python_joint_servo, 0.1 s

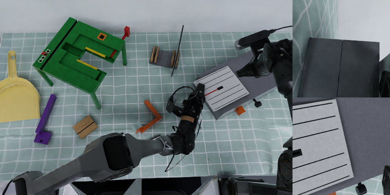R joints -4 86 -71 -14 59 -15, 351 -368 206, 32 -24 -92, 24 -92 32, 0. L joints -72 146 -98 -64 -57 -51, 340 -218 90, 91 -39 -12, 12 -3 99, 4. Camera 0 2 847, 37 -3 -93, -1 -100 3
right.servo_j([-0.076, 1.509, -1.241, -0.241, 1.023, -0.263])
right.gripper.move(0.000)
left.servo_j([-1.251, 2.551, -1.716, -1.120, -0.987, -0.883])
left.gripper.move(0.004)

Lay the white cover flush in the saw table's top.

left.servo_j([-1.257, 2.565, -1.711, -1.052, -1.065, -0.935])
left.gripper.move(0.000)
